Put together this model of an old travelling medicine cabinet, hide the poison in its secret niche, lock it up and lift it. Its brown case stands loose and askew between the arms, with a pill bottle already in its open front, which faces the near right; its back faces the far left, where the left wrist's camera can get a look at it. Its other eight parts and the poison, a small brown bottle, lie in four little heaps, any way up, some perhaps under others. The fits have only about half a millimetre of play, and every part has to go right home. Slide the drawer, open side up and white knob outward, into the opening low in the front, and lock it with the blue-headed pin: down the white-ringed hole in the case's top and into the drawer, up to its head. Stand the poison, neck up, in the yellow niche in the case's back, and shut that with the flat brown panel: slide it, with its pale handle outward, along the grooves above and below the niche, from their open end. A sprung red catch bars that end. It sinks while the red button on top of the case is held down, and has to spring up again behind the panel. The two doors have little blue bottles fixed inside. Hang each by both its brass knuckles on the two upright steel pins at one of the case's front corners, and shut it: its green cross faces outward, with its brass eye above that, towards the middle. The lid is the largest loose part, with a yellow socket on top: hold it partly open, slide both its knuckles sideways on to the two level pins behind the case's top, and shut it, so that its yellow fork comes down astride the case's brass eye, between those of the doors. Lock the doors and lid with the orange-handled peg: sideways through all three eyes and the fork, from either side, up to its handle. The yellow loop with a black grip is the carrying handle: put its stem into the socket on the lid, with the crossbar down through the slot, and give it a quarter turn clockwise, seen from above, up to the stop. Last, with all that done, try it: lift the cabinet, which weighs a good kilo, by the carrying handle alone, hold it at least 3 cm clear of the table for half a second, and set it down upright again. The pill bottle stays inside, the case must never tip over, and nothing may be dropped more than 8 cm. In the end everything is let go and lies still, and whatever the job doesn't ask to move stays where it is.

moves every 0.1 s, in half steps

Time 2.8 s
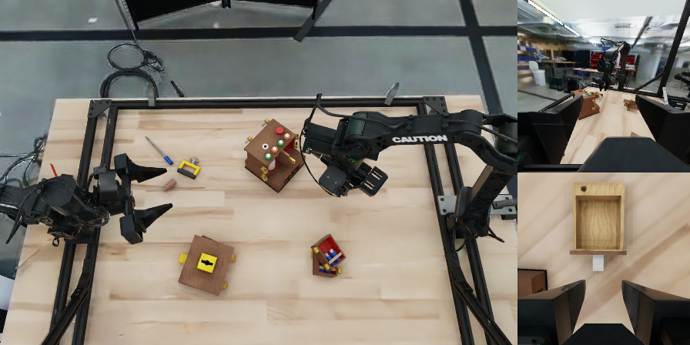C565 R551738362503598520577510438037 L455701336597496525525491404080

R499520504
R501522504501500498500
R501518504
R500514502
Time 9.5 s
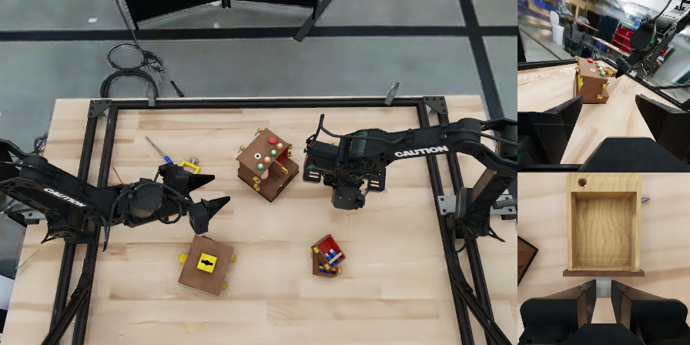C565 R549744358495597524599508488014 L480724345587527541549461422080

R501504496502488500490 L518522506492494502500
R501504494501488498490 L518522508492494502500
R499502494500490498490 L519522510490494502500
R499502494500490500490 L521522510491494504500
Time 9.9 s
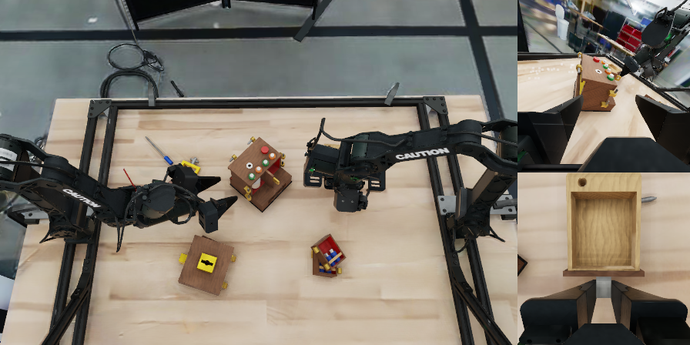C565 R549745357494597524600508496014 L483729347585531543553458426080

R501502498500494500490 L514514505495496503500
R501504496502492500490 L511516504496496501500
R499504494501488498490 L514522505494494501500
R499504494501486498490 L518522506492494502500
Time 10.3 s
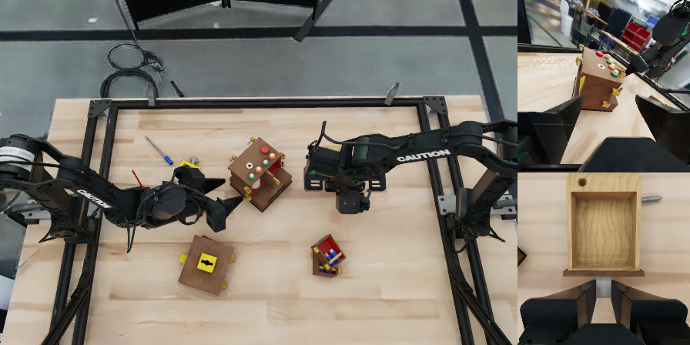C565 R548745356492597524600507503014 L486733347583534544556455430080

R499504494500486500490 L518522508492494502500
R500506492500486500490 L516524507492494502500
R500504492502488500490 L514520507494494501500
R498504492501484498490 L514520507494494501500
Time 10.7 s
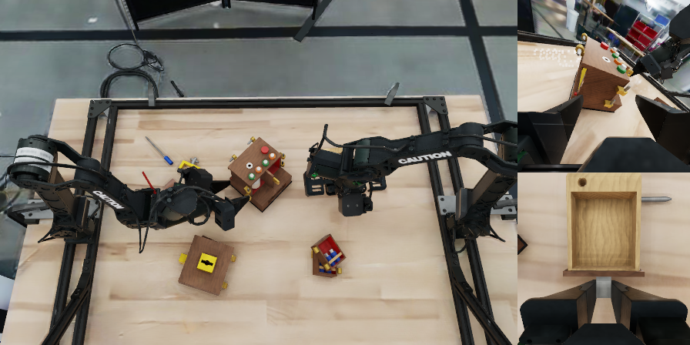C565 R548746355491597524599507512014 L489737349581537546559453435080

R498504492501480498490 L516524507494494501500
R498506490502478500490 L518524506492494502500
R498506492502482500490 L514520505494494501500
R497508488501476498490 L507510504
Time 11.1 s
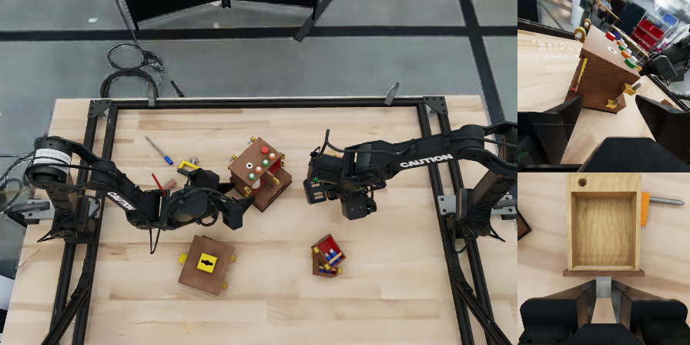C565 R548747354488597523597505526014 L491741350578540548562451439080

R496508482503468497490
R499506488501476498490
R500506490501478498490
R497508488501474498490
